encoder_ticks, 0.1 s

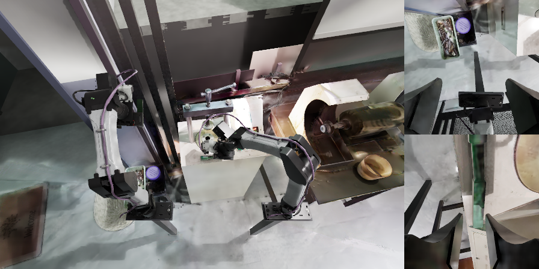R joints 46 104 69 -37 -8 -46, 259 -40 44, 12 33 -94, 99 4 14, 30. L joints 11 85 110 -88 5 9, 272 356 302, 46 1 -89, 2 -100 0, 87. Camera -193 48 959, 53 2 -84, 1 -100 -2
2574,3229,2839,1626,1955,1523,30,2177,3021,3299,1048,2103,2153,87

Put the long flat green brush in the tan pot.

2565,3227,2803,1702,1954,1502,31,2177,3021,3299,1048,2103,2153,87
